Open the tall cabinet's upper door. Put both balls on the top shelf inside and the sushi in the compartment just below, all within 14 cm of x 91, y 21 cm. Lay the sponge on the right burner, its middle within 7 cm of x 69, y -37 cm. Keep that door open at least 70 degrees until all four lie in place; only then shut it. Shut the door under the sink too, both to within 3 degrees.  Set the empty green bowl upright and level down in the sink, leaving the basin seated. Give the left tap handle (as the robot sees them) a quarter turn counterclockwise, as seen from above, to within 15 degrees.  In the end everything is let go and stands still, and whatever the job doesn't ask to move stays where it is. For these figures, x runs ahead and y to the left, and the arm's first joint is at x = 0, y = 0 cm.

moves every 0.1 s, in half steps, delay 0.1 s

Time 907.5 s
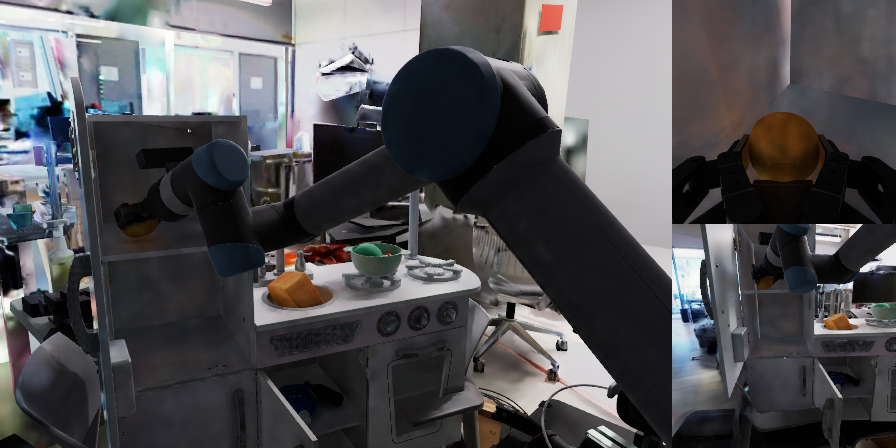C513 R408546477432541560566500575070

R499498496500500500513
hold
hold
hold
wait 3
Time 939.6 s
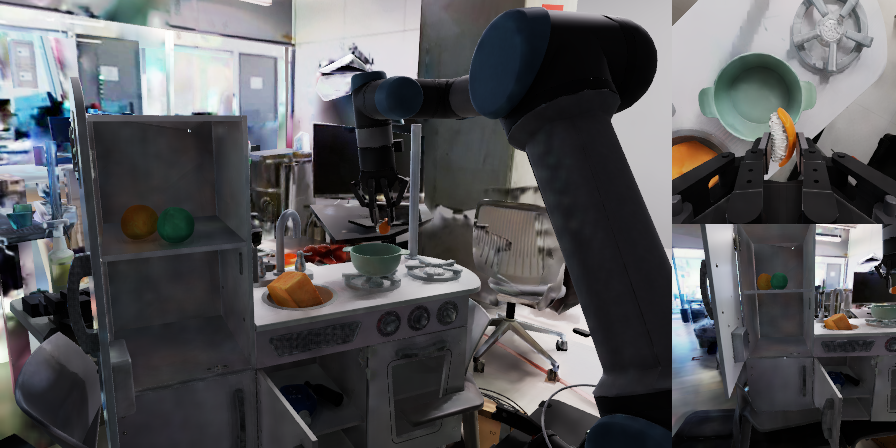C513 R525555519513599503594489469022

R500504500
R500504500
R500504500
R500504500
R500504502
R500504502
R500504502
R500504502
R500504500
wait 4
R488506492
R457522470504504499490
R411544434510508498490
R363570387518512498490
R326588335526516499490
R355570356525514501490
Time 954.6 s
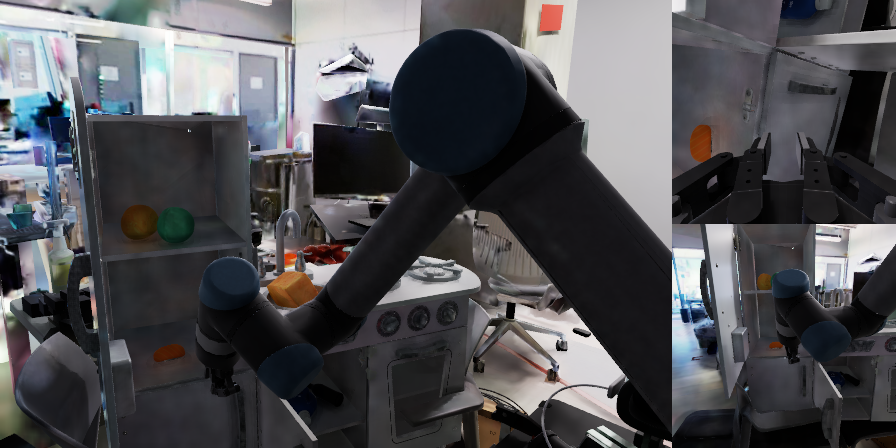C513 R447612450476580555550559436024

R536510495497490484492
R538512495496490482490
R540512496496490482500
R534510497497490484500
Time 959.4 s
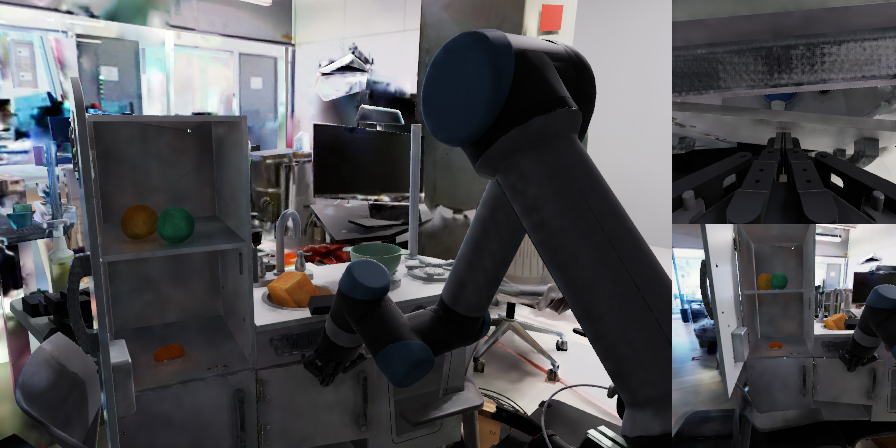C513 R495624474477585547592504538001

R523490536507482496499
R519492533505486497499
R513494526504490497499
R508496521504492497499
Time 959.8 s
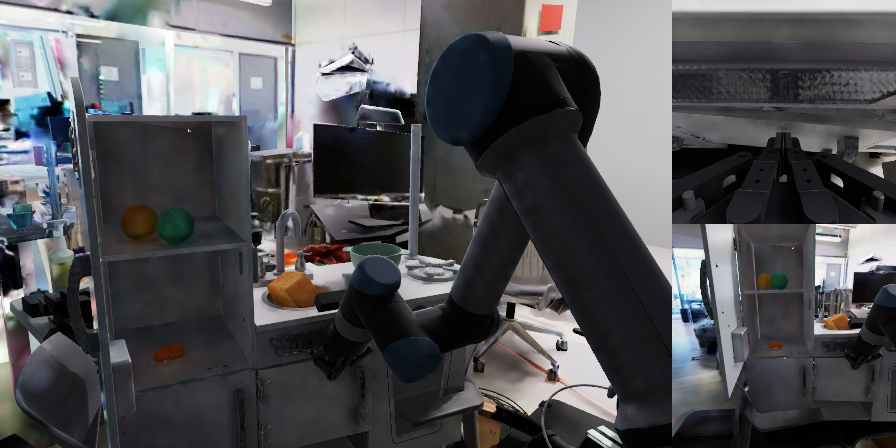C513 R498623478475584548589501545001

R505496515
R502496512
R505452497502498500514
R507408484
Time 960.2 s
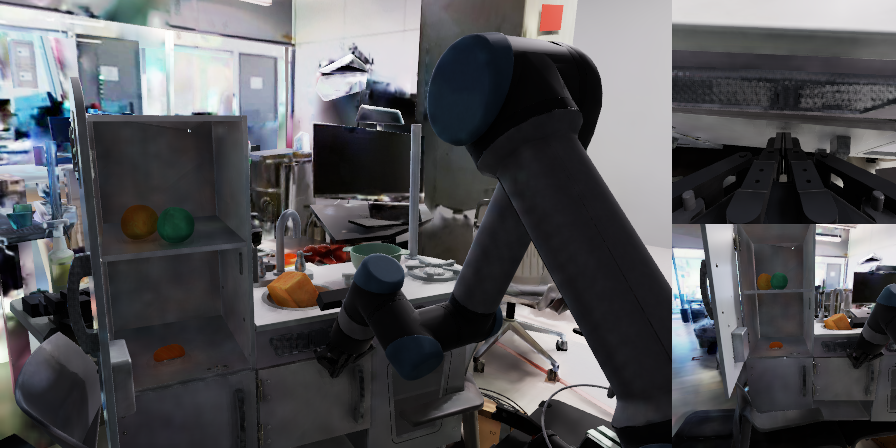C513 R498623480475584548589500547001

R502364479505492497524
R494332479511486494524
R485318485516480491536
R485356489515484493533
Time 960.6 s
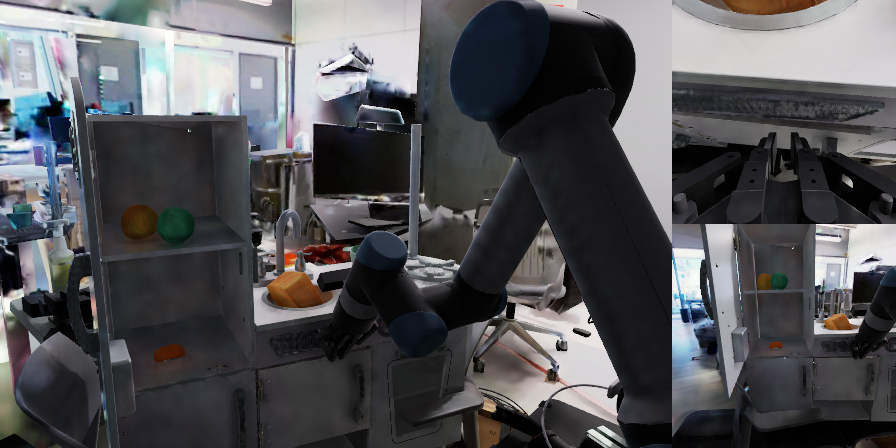C513 R499608477475584549587497550023

R480354494516480491525
R472364504520480490535
R464364511524478487523
R447370529529476482519
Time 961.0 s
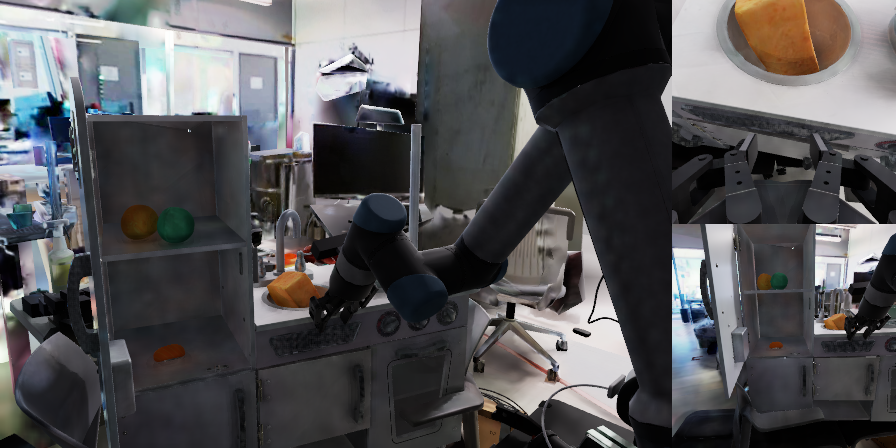C513 R496592477474581552582490556048

R433376544535474479519
R420380559540472476515
R410382569544470473513
R427412555535476479507
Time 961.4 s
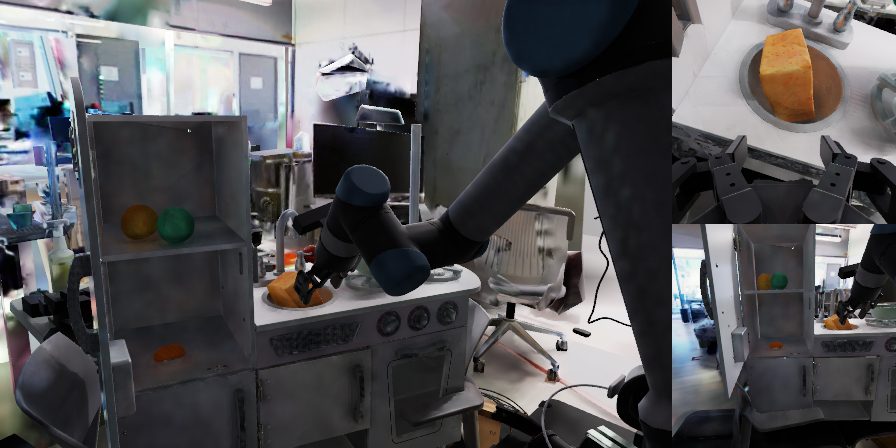C513 R488578483475575561574474562067

R449440539524484485506
R470464522515490491500
R484480511507496496500
R491490504
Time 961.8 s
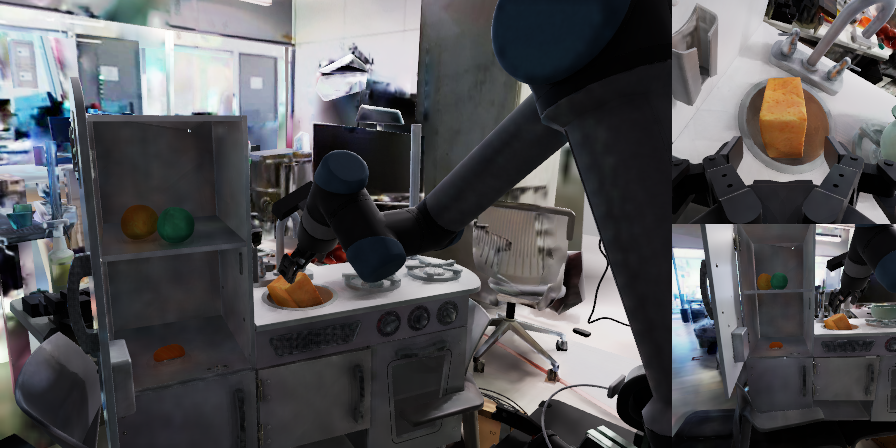C513 R483572487475571566568464564073

R494494501
R496496501
hold
hold
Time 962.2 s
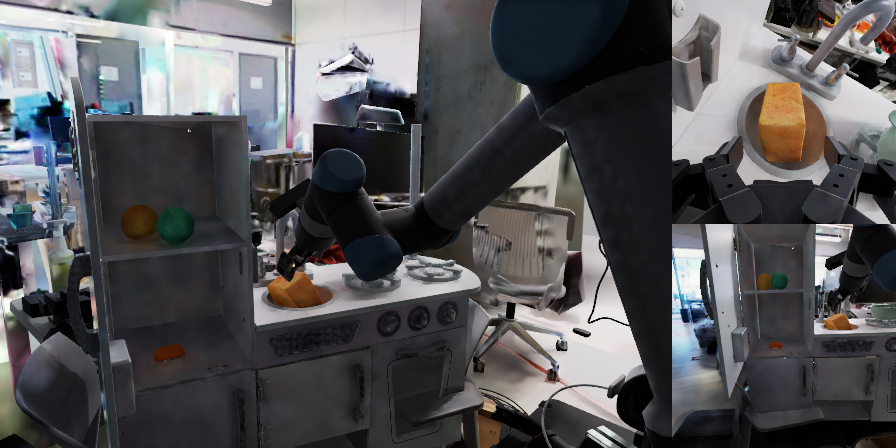C513 R482571487475570567567463564073

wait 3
R497510507
R495518515
R492526522
R489530529498500502500
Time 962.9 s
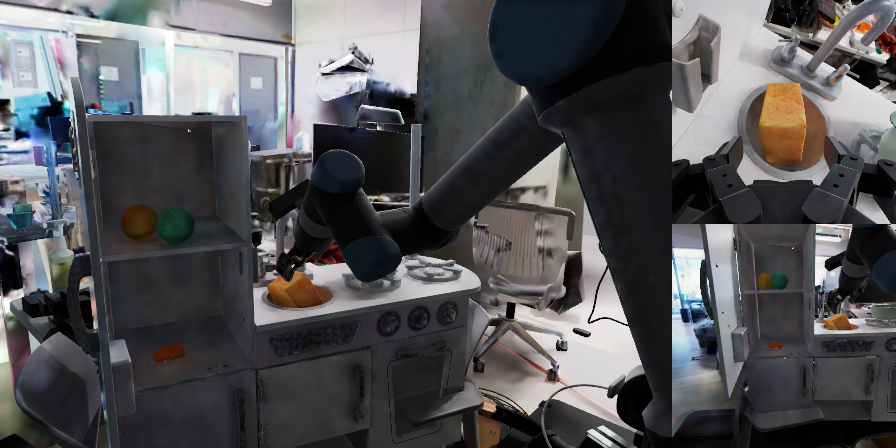C513 R482572488475570567567463564073

R490534533
R489534535
R491534535
R491534535
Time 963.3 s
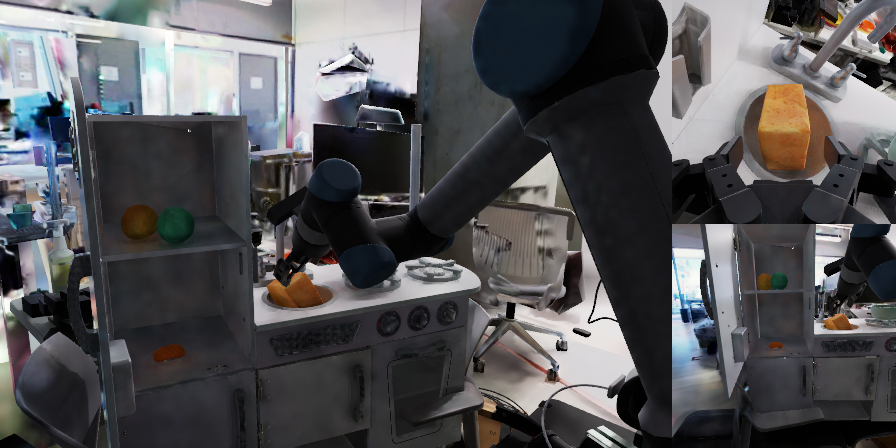C513 R480576492475570566568464564073

R491534535498498500500
R491534536
R489534537
R489534537
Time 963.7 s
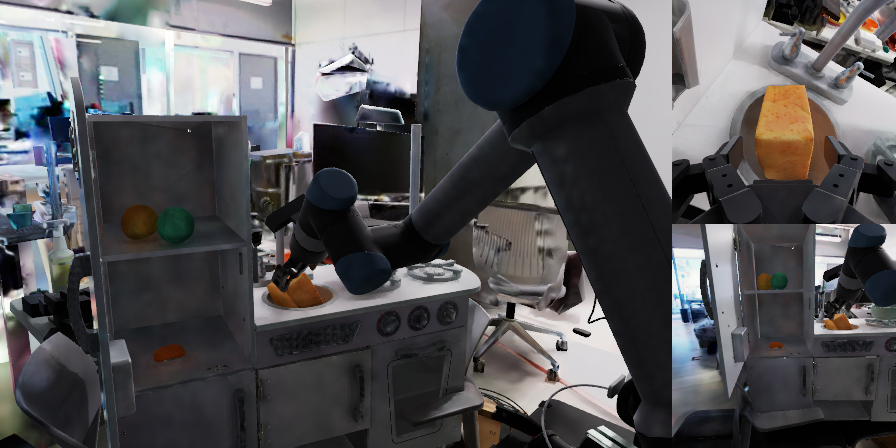C513 R479580496474571566567464565073

R489536537
R489534535
R493528528
R496520521
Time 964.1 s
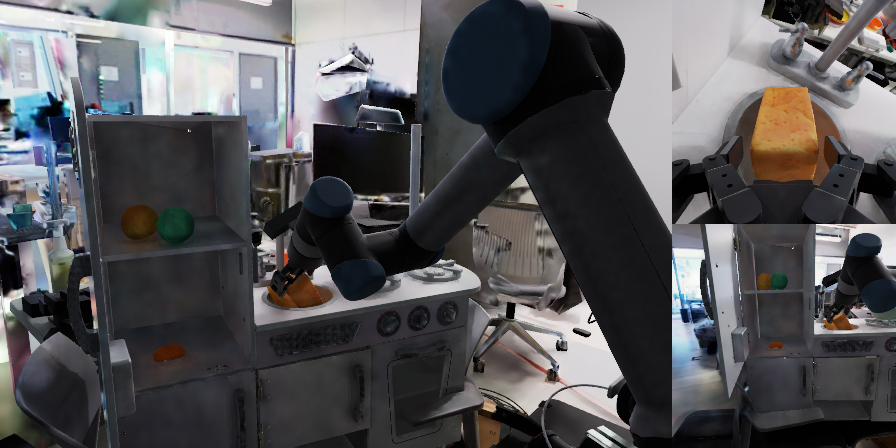C513 R477584499474571565567465565073

R499514515
R500508510
R500506508500500502460
R501502506500500502460
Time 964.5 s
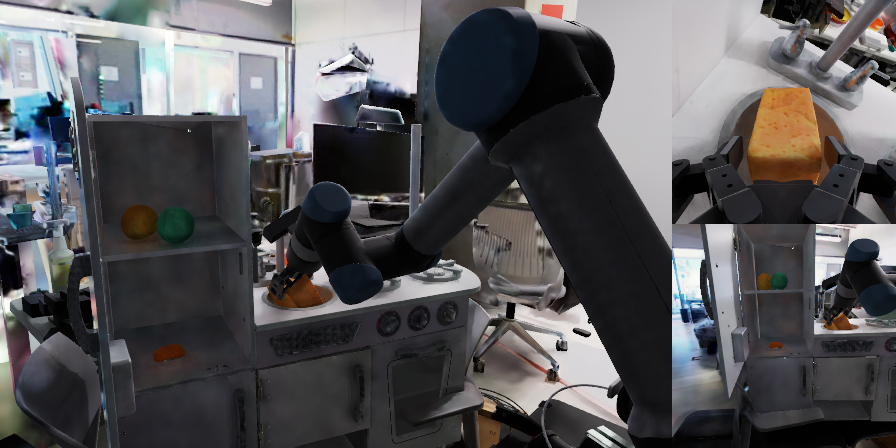C513 R476586501474571565567465565073

R501502506500500500460
R503500504
R503500504500502500460
R503502504500502500460
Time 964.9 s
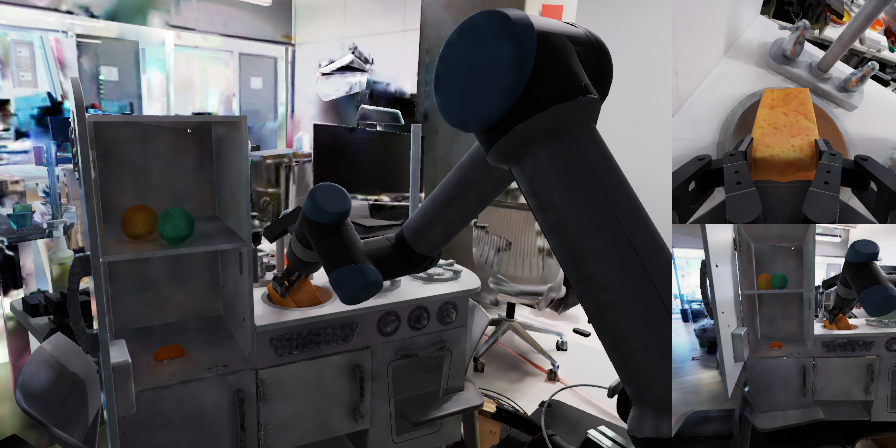C513 R476586501474571566567465565048

R503502504500500500460
R502502502500500500460
hold
hold
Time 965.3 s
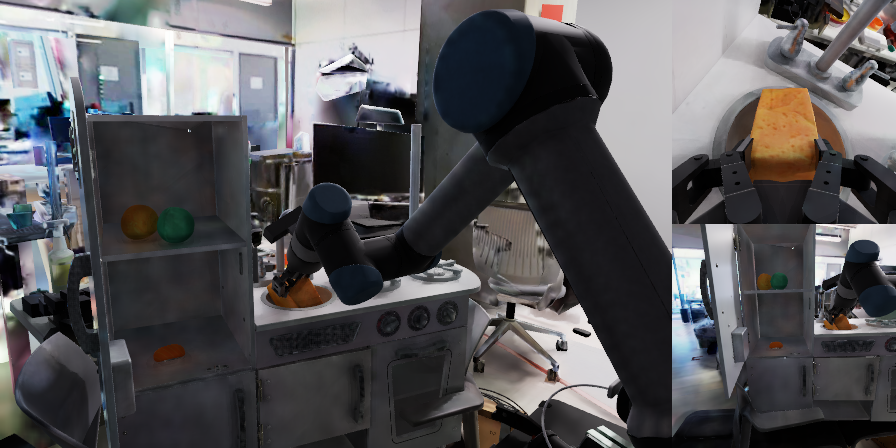C513 R477586502474571566568465565048

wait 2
R502480498
R504462497
R509430494
R515400493
R522364489
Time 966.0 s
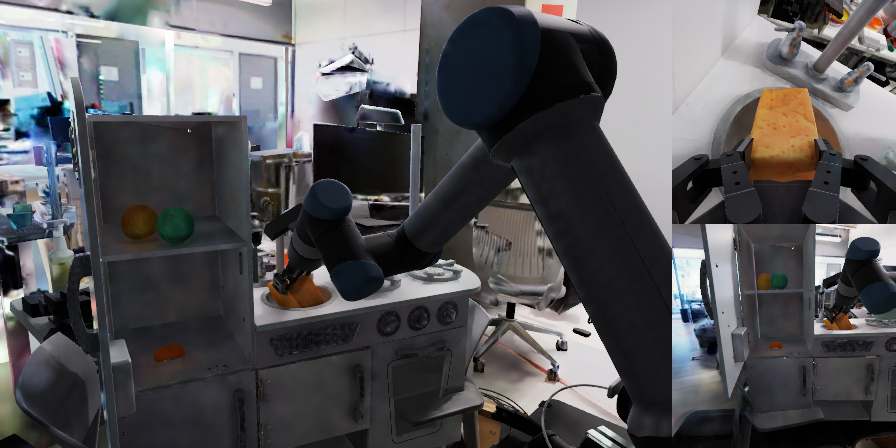C513 R477582501474571565567465565048

R530336488
R526362489
R537352491504498491490
R547346493507496482490
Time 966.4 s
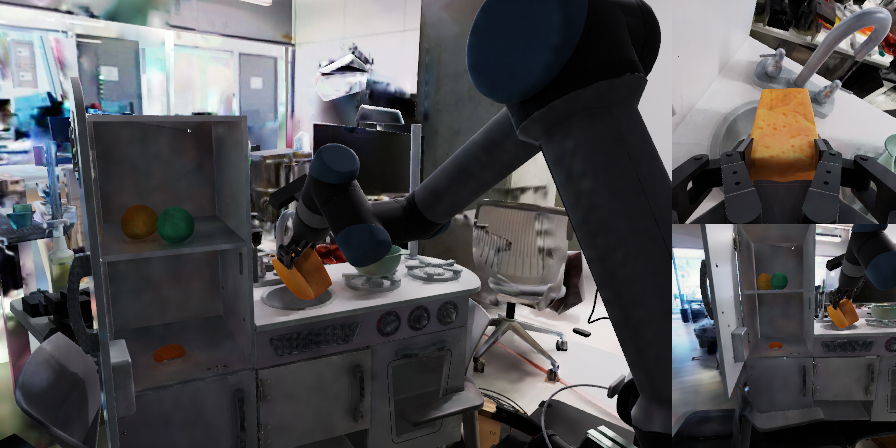C513 R481567500474572565567465565048

R558348497512494467490
R566354501516492456490
R568366503518490447490
R568378505519490441490
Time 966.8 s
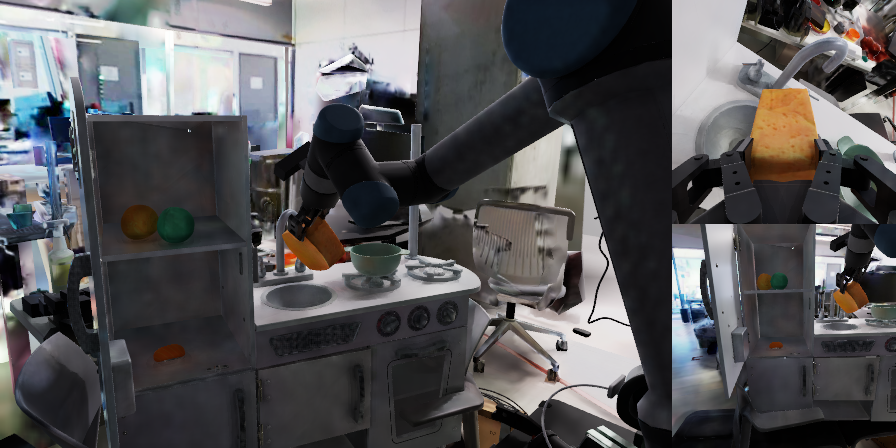C513 R488552500483572567559453565048

R568384505520490439490
R566390505520488439490
R549412502515492454490
R535434499510494469490
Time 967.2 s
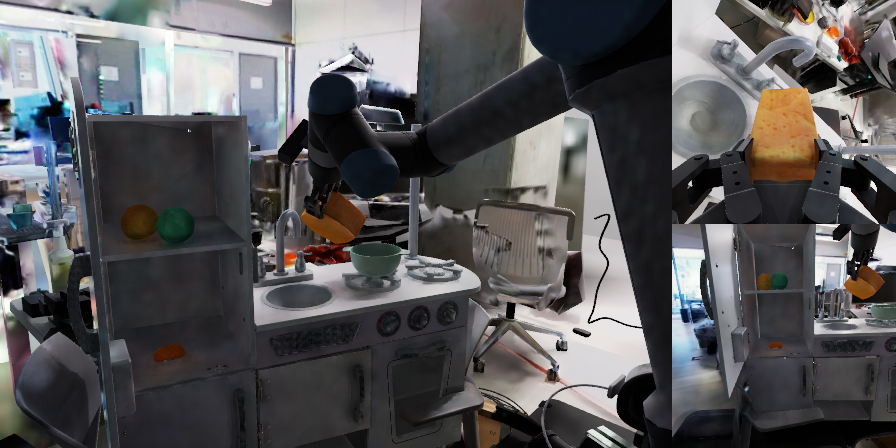C513 R496540502498569572542435563048

R518454498507496482490
R509466496505498493490
R503474495
R501478496
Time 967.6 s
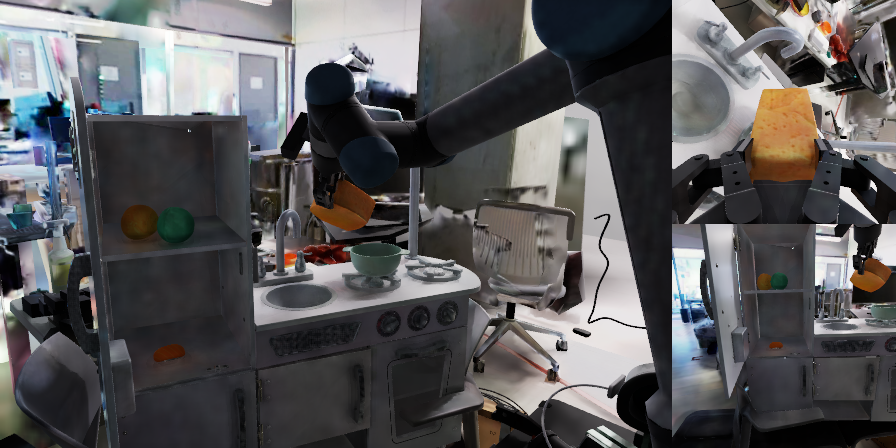C513 R498537502502568573536431563048

R499480494
R499486496
R500492498
hold
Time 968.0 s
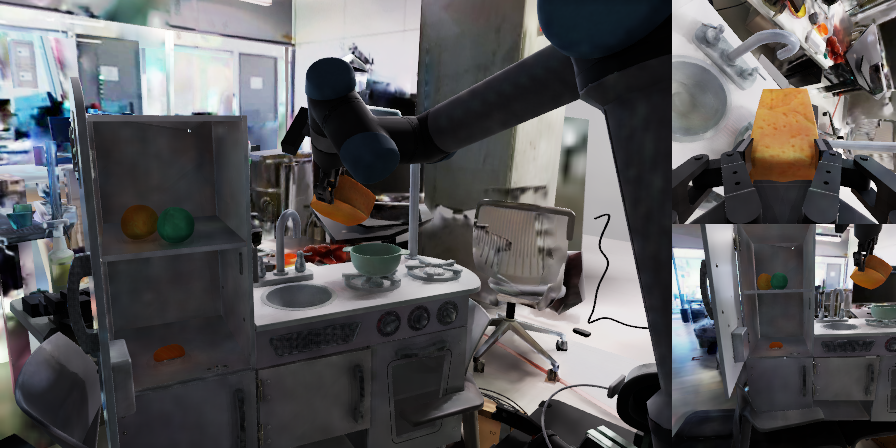C513 R498534501502567574536430562048

hold
R498504500
R498504500
R498504500
R498504500
R500504500
R500504500
R500504500
R500504500
R500504500
R500504502
R500504502
R500504500
R500504500
R500504502
R521514524499500496490
R576540583497502486490
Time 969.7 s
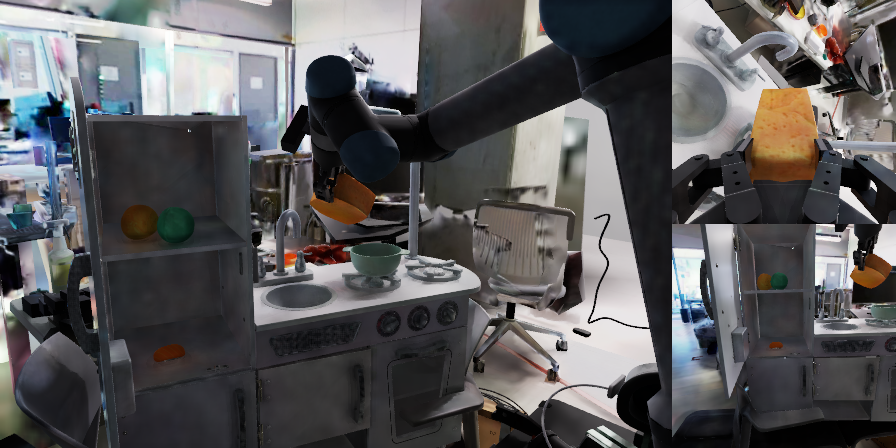C513 R498534501502567574536430562048

R658576658495506476490
R649570646496506478490
R719596691492508471490
R676574645494506479490
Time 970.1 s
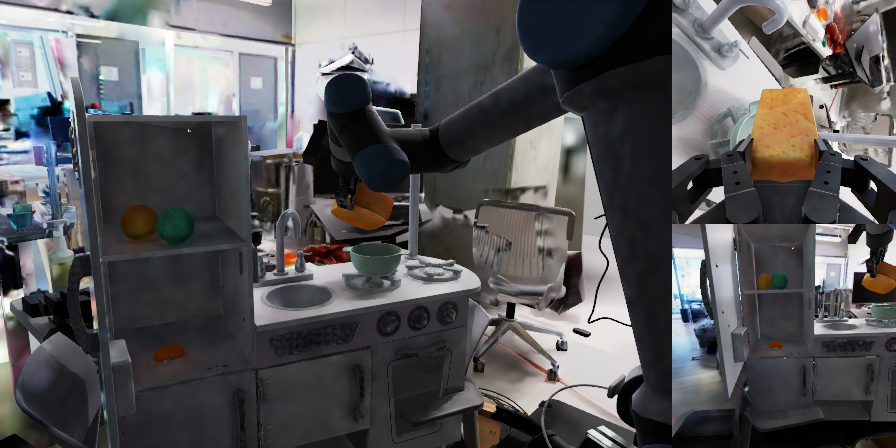C513 R513542517509568573531429563048

R731592666491506473490
R680570623494506479490
R711580627491506477490
R688570605492504481490
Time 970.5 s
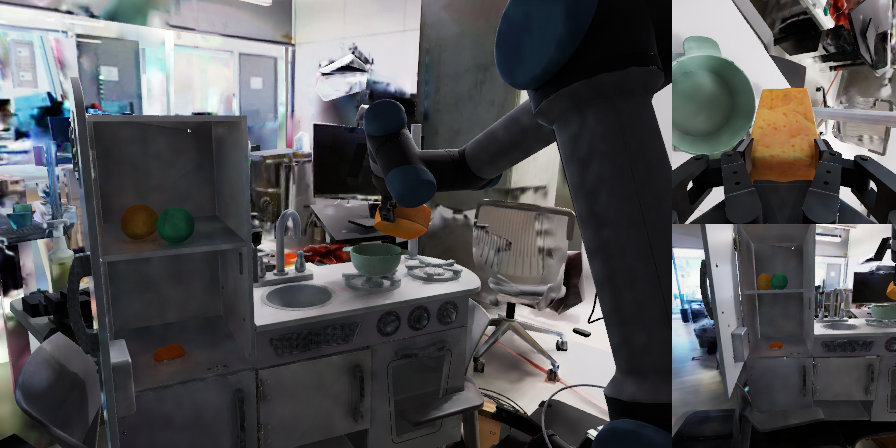C513 R537553535518569570525428565048

R644552577495504487490
R598532550496502491490
R554516528
R527506515
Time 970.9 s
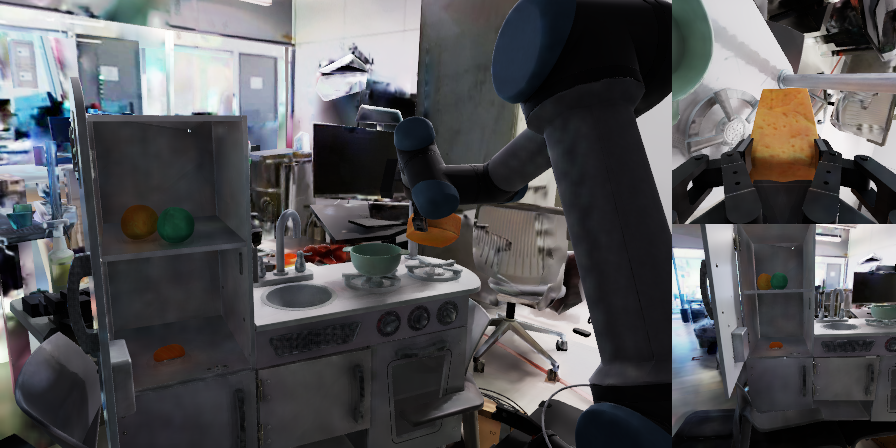C513 R554559543522570568522428566048

R514500509
R507498507
R505498503
hold
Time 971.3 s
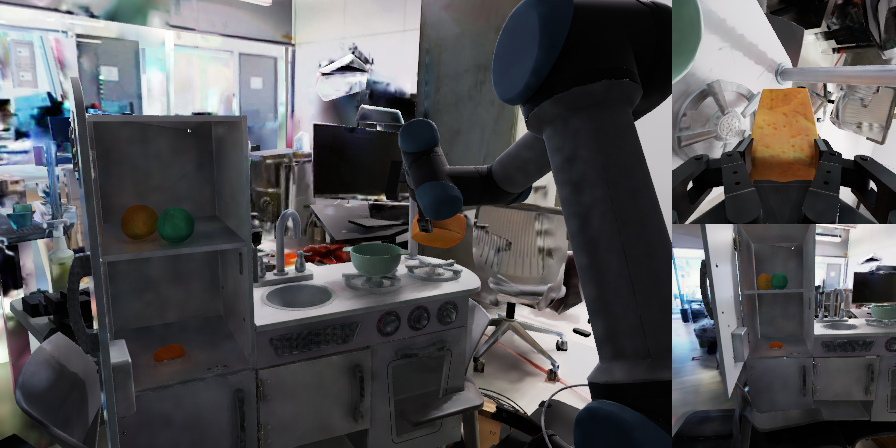C513 R556559545523570568522428566048

hold
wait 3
R498512498
R498524498
R498536498
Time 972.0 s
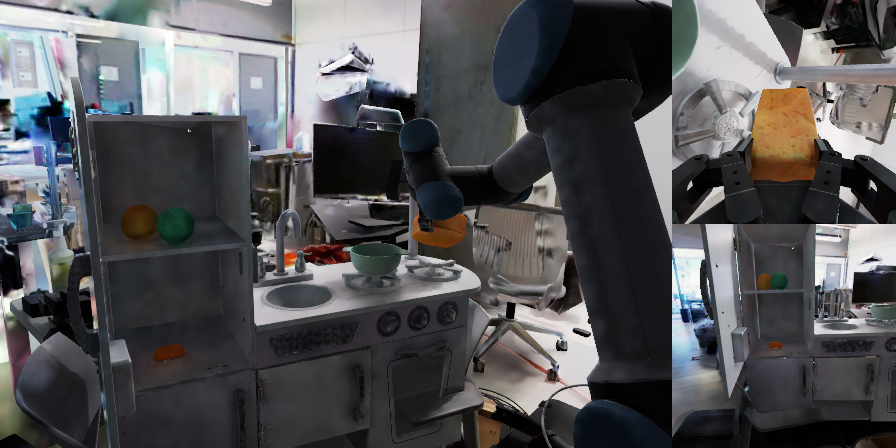C513 R556559545523569568522428566048

R498544498
R498550498
R498546498
R500538498
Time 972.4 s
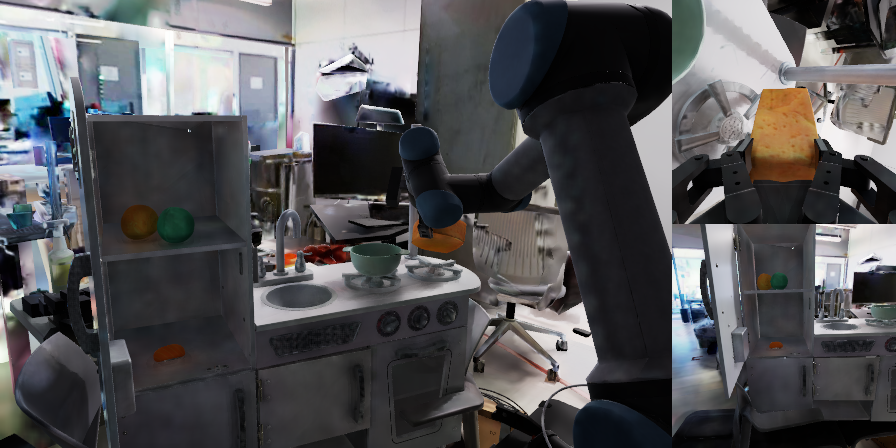C513 R556564545523569568522428566048

R500528498
R499522496
R499516496
R499512496500500500537
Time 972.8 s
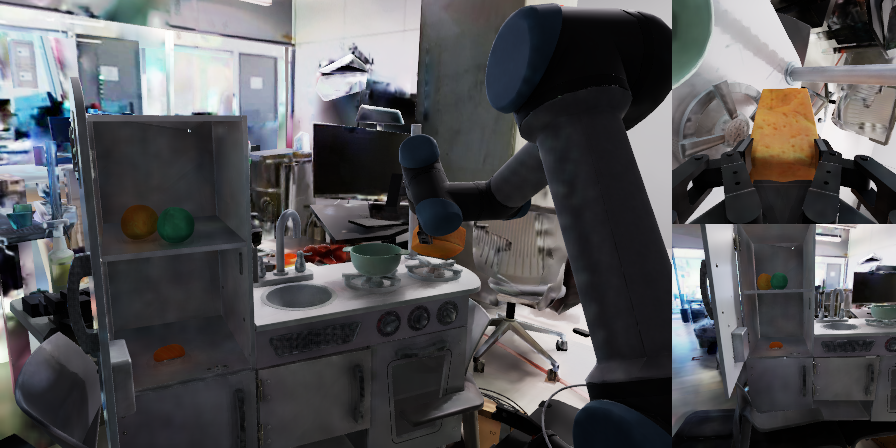C513 R556567545523569568522428566048

R500510498500500500537
R498508498500500500537
R498508498500500500537
R498506498498500500532
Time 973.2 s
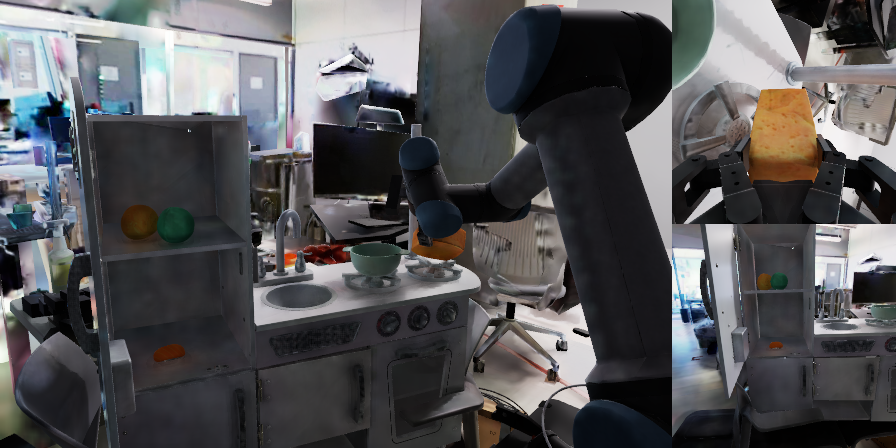C513 R556567545523569569522428566067

R500506498498500500518
R500504498498500500505
hold
hold
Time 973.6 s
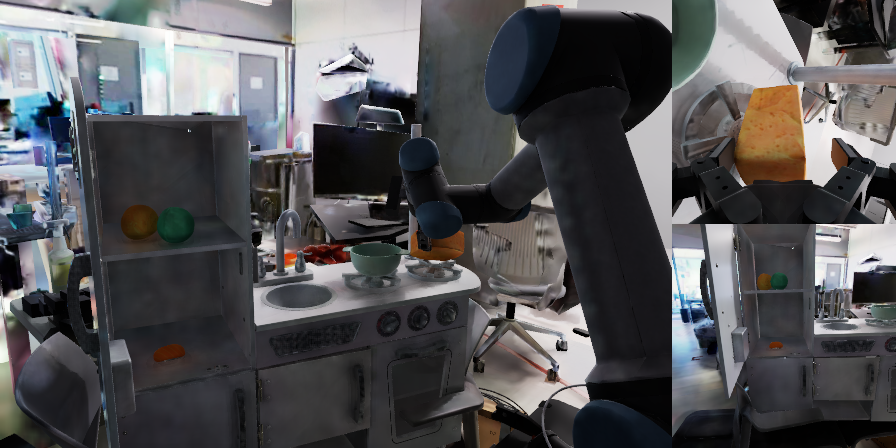C513 R556568545523570568522428566085

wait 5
R499510496
R497520495
R496532491
R496540489
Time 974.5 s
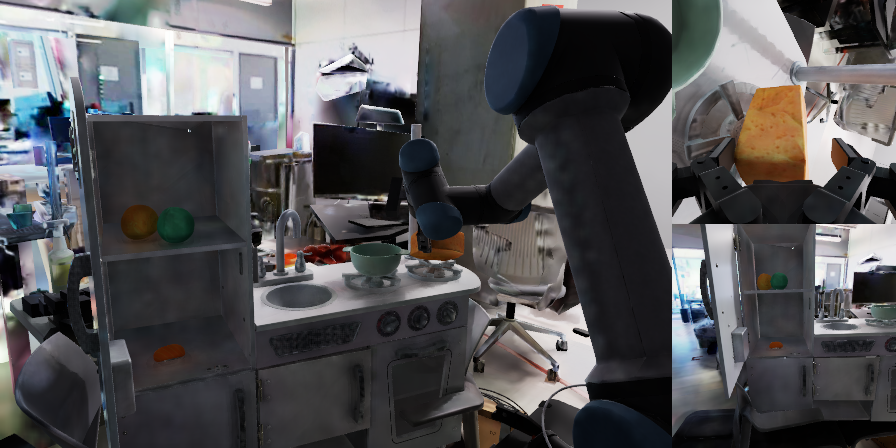C513 R556570544523570568522428566085

R495546487
R496536491
R492524481
R491514473
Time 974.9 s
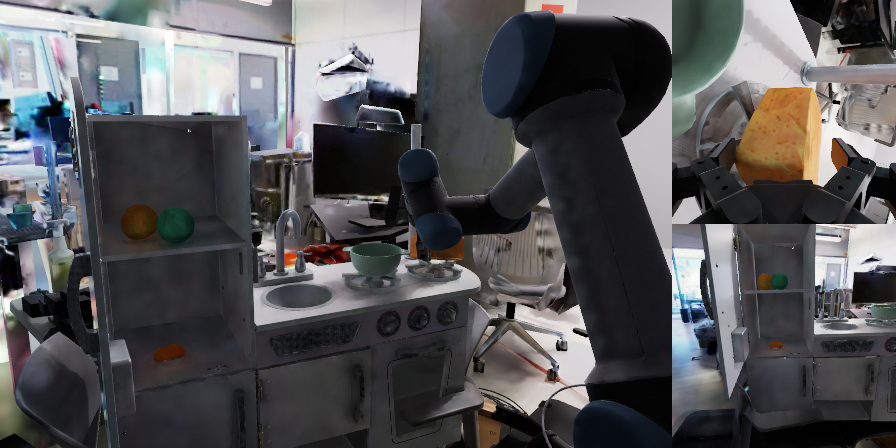C513 R555574543523570568522429566085

R487506464
R487500464
R486484460
R485472456
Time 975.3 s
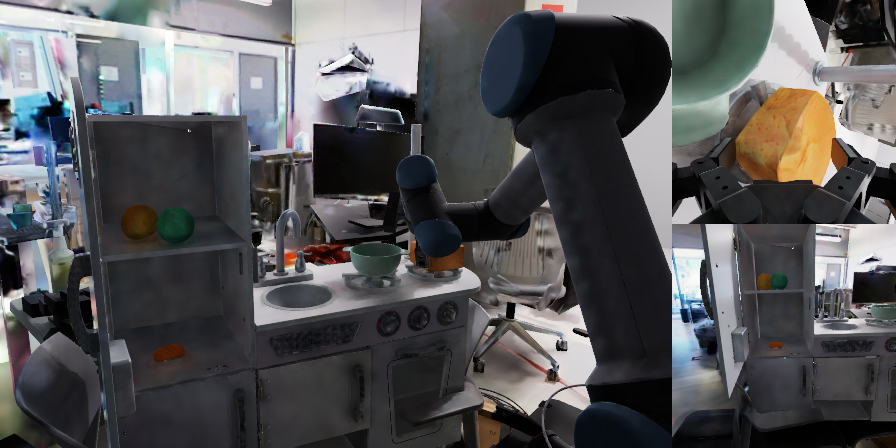C513 R554577539523571567522429567085

R485438454502502502500
R485410454500504502500
R486394458492514510480
R488386462485524517480
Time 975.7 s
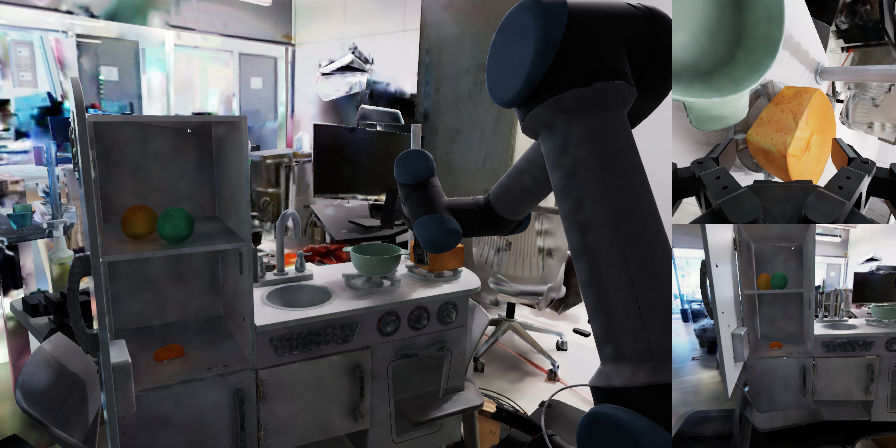C513 R552571533523571566523430567085

R489394467478532523462
R493402473475538527462
R493410477471542528460
R494416479471544530465
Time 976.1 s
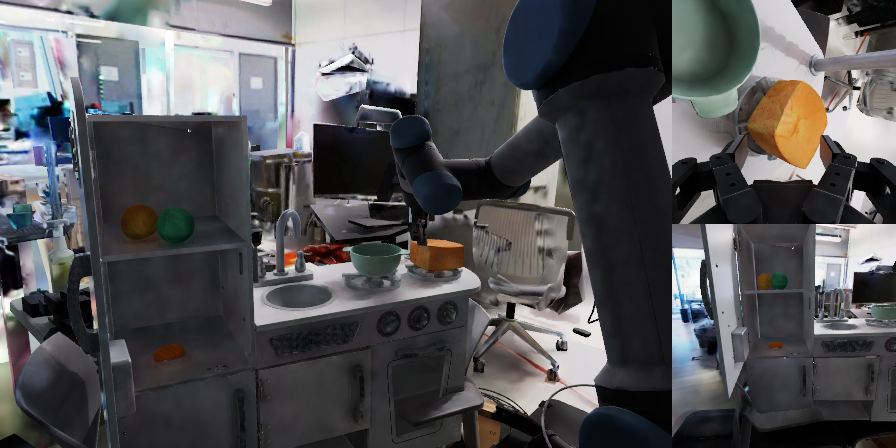C513 R551561530524580555539440570053

R497434484478534523476
R498448488487524515483
R501462494494514509494
R502472498499506504500
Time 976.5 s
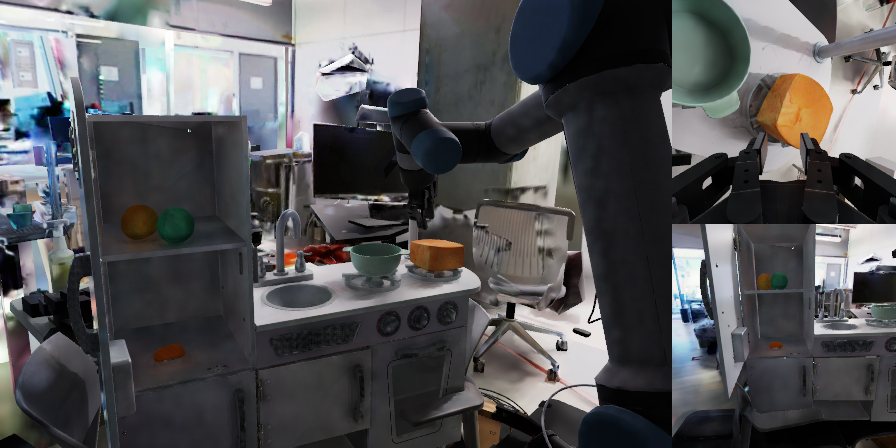C513 R550556528524587544553451569030

R502476500
R502478502
R502482502
R502486502
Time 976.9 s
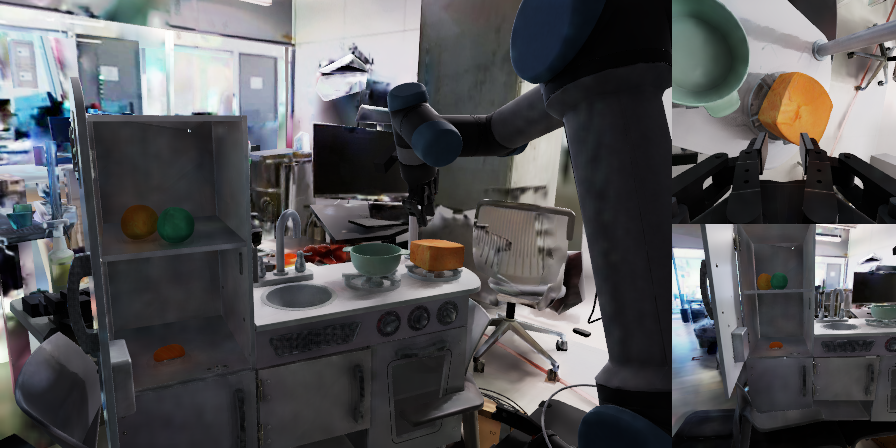C513 R550554528523587543554452569030

R500492500
hold
hold
hold
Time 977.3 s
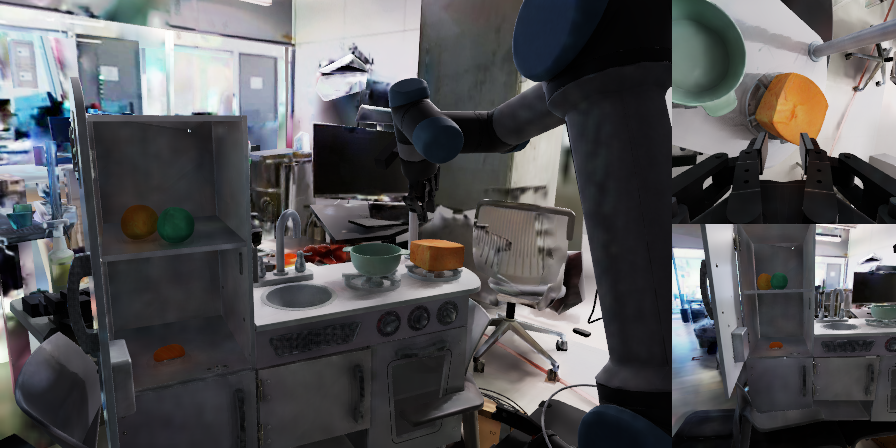C513 R550552528523587544554451568030

R500504500
R500504500
R500506500
R500506500
R500506498
R500506498
R500504500
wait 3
R497506505496500503500
R487512515491502506500
R473520530482504512500
R460530545473506518500
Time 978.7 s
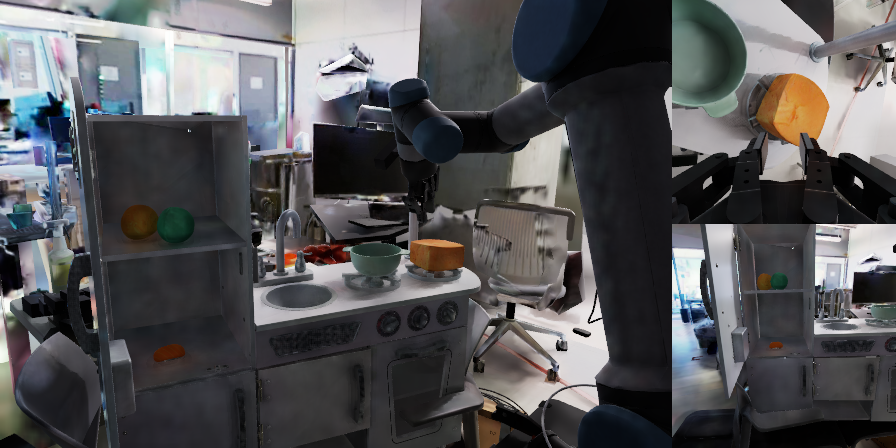C513 R549553529522588542555453569030

R450540555462508524500
R440546559455512529500
R436550556449516533500
R436548547445518533500
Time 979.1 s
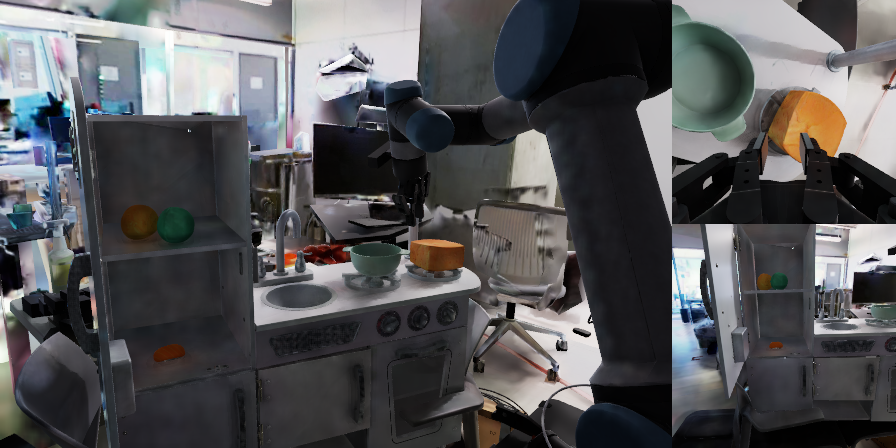C513 R543558535514595527561470573030

R438546537445520533500
R446540525449520531500
R454532517456518525500
R467522511467516519500
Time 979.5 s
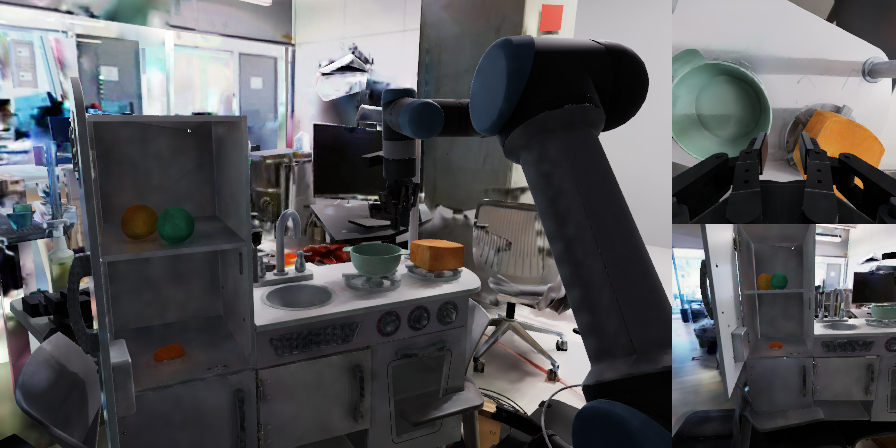C513 R535563539502600504569495572030

R479514506478510513500
R489510504487508507500
R495506503493504504500
R498506502
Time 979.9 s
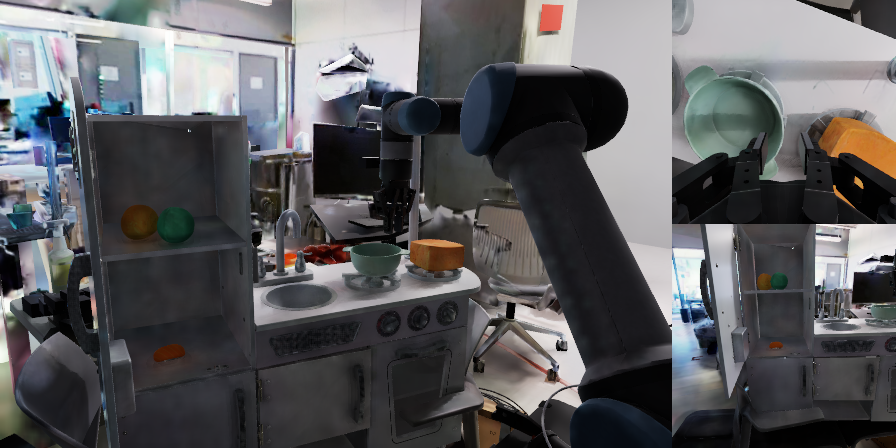C513 R533564540498600496572505569030

R500504502
R502504502
hold
hold
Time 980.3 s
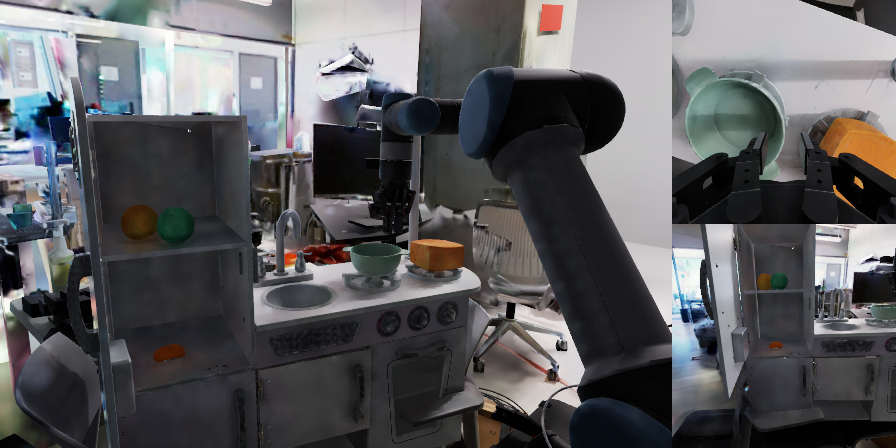C513 R533565540497600494572506569030

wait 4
R500512498
R500522498
R499532496502500502500
R499538496
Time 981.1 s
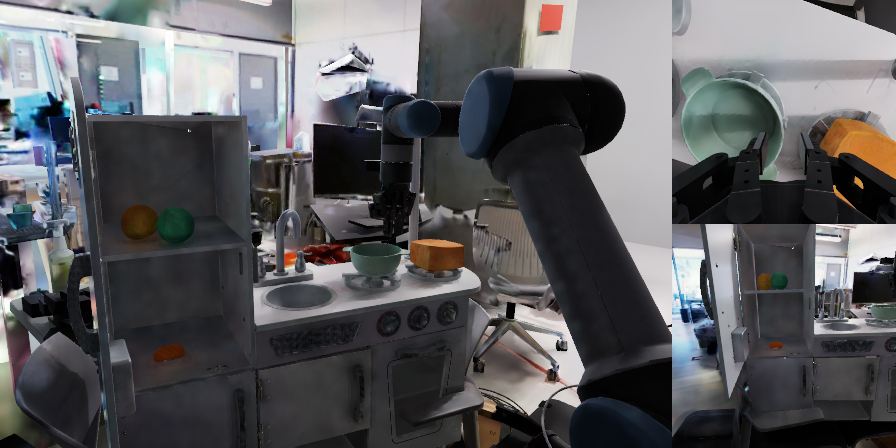C513 R533567540497600494573506569030

R499542496
R499538496
R499528496
R500516498
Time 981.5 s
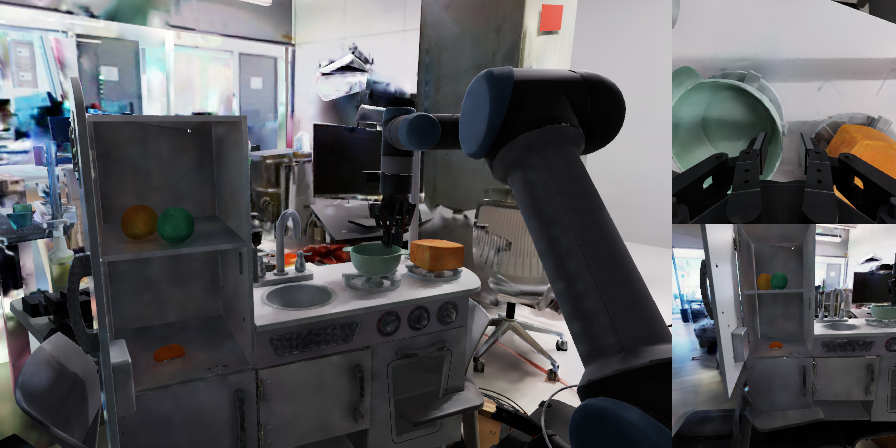C513 R533574540497600495573506569030

R500506498
hold
R498494498
R498492498502500502470
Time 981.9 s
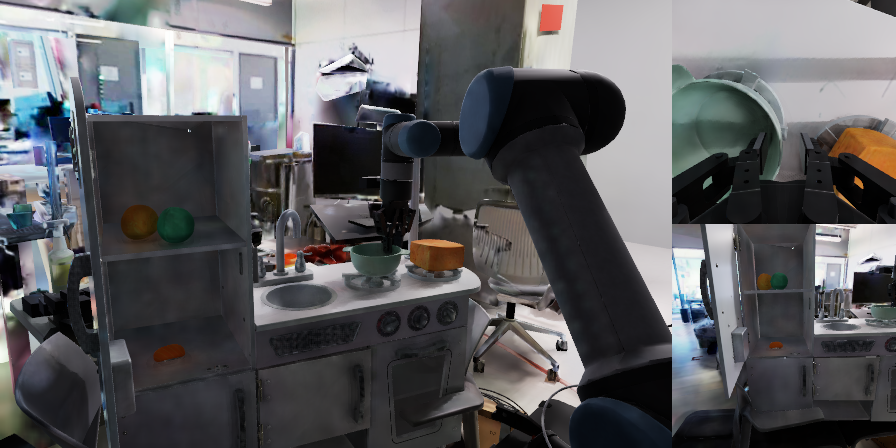C513 R533576539497600495573506569030

R498490498502500502470
R498488498502500502470
R498486500
R500484500502500502482
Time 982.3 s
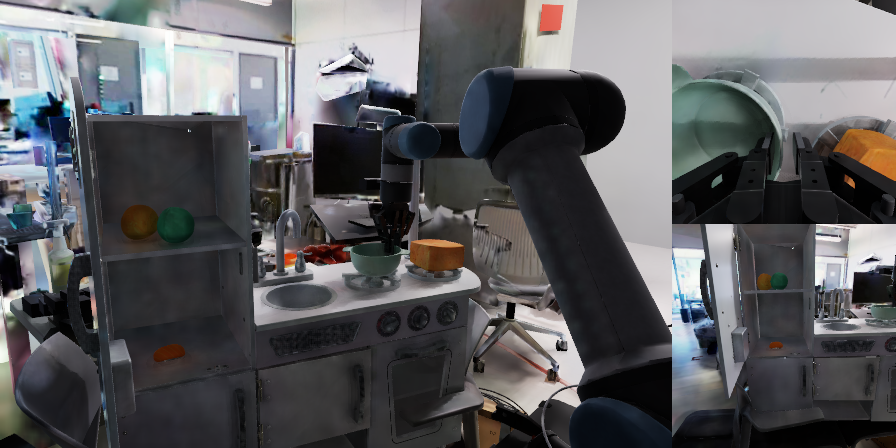C513 R533577539496600495573506569006

R500484500502500502494
R500488500500500502494
R500492500500500502494
hold
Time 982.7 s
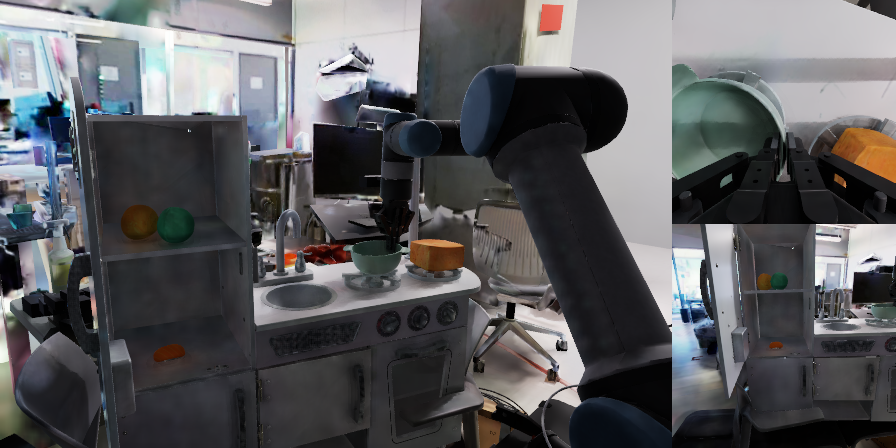C513 R533575539496600496573506569006

hold
hold
hold
R484464491
R466426482
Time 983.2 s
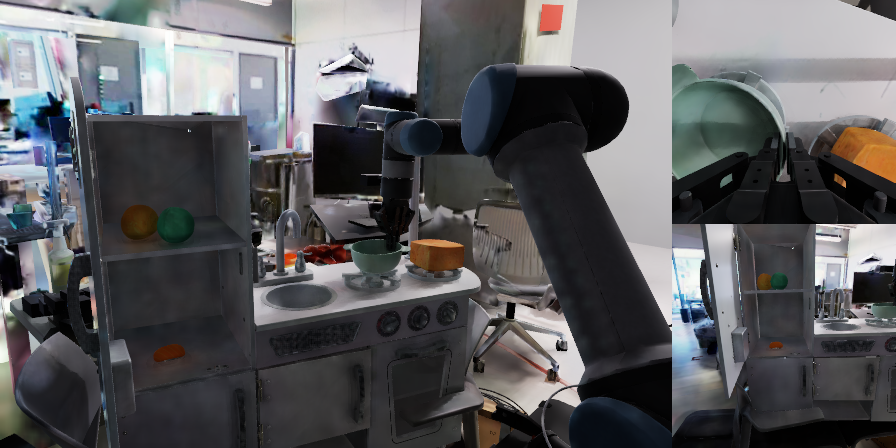C513 R533574539495600495572507569006

R466428482
R471442485
R480464490
R487480494
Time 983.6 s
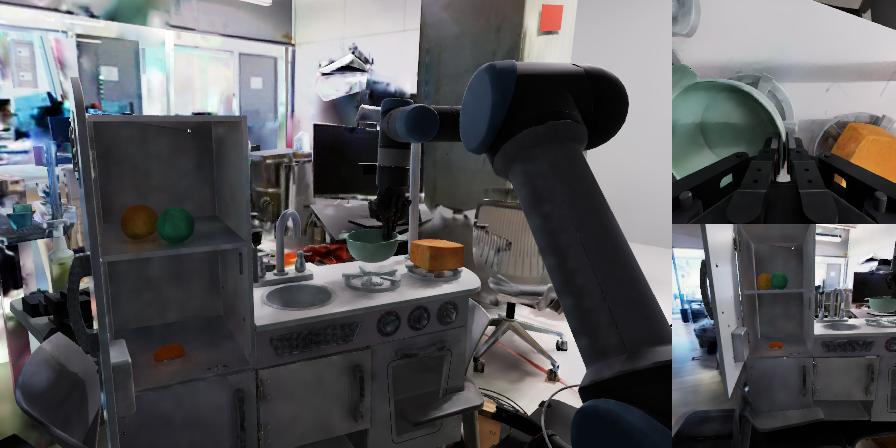C513 R529566537495600495573507568006

R491492498
R496498499
R500504500
R502506502
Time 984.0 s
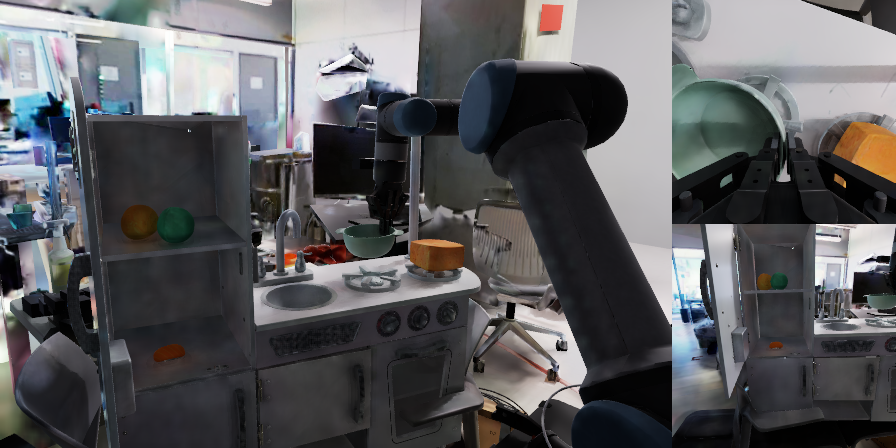C513 R528564537495600495573507569006

R504506501
R504508501
R504506501
R504504501
R504502501
